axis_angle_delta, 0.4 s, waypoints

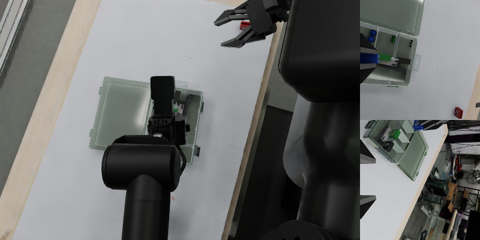R 202 -232 159, 78 43 -45, 55 -82 16, 47. L 261 1 133, 7 -47 -88, -96 -29 8, 14. Camera 176 216 1103, 7 -22 -97, -96 -29 0

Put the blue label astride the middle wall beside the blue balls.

right position: -1.9 -3.3 -2.1; rotation: -0.08 0.78 -0.62 13.1; gripper: 4.8
left position: -0.1 1.9 -5.2; rotation: 0.65 -0.23 -0.73 13.7; gripper: 0.7
